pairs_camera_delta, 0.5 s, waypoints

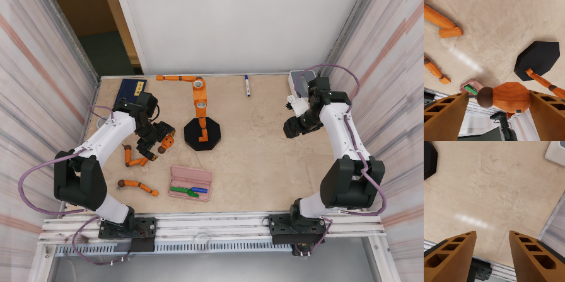R 307 -40 895, -9 27 96, 93 -32 18, 50. L -184 17 918, 28 42 86, 57 -80 20, 87. Camera 939, 0 -50 -87

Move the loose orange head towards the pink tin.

R: position x=+0 y=+0 z=+1 grip=-1 | L: position x=-4 y=+7 z=+57 rotation rx=-7.0 ry=+7.3 rz=-11.2 grip=-5
